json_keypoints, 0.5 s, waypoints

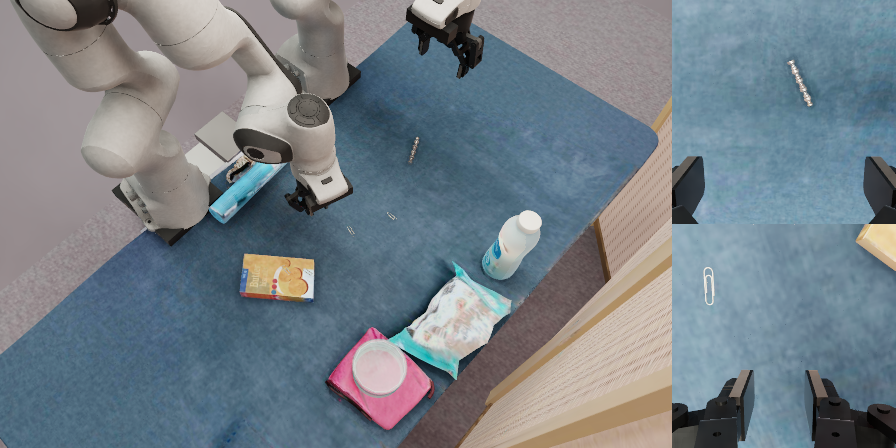R 273 -69 93, 1 1 -100, -35 -94 -1, 29. L 335 242 327, 2 0 -100, -100 2 -2, 85. Camera 699 -484 1163, -30 34 -89, 75 66 0
{"right": {"points": [272.2, -70.2, 212.7, 281.7, -46.1, 93.0, 264.6, -91.9, 92.4]}, "left": {"points": [332.1, 241.6, 446.6, 282.5, 242.8, 325.4, 387.3, 241.0, 327.8]}}

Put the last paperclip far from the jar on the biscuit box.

{"right": {"points": [177.6, 57.5, 188.4, 192.8, 76.7, 68.4, 162.7, 38.1, 68.4]}}
